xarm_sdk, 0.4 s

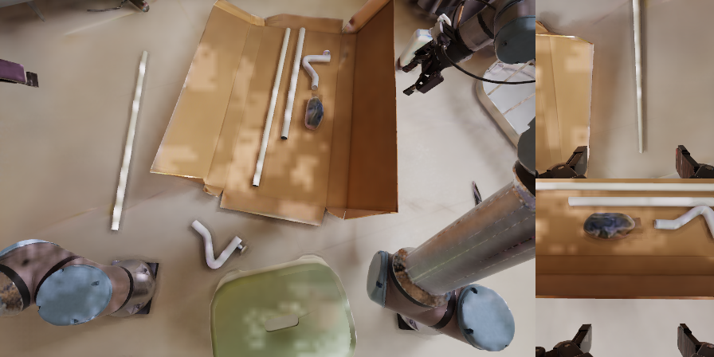R 638 -395 163, 5 41 -91, 99 -13 0, 86. L 371 488 431, 50 2 -86, -1 100 1, 88. Camera 76 1 756, 35 4 -94, 5 -100 -2
right.set_servo_cartesian([638.2, -394.5, 163.1, -179.7, -24.7, 82.5])
right.set_gripper_position(836)
left.set_servo_cartesian([370.6, 488.1, 430.5, 179.1, 30.2, -179.9])
left.set_gripper_position(849)

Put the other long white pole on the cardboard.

right.set_servo_cartesian([637.3, -393.7, 161.1, -179.5, -24.8, 82.4])
right.set_gripper_position(841)
left.set_servo_cartesian([374.9, 487.9, 426.6, 179.0, 29.9, -179.9])
left.set_gripper_position(850)
